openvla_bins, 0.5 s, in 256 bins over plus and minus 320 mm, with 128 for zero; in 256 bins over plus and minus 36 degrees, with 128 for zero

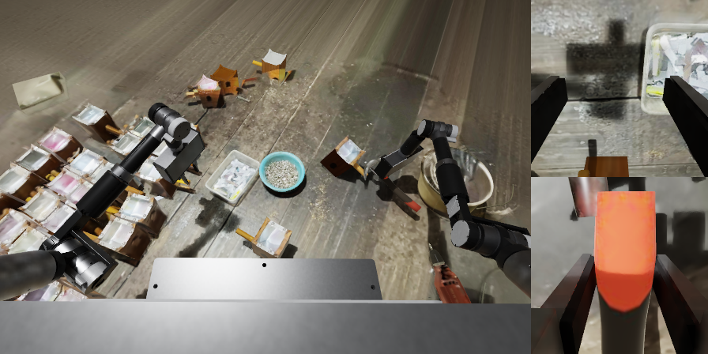R 474 -1 1008, 0 49 87, 86 -44 25, 26. L -250 -5 852, 0 49 87, 50 -75 43, 48. Base. Camera 968, 0 -49 -87

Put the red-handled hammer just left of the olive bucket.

128 134 138 127 128 128 0 128 128 128 128 128 128 148 128 128 128
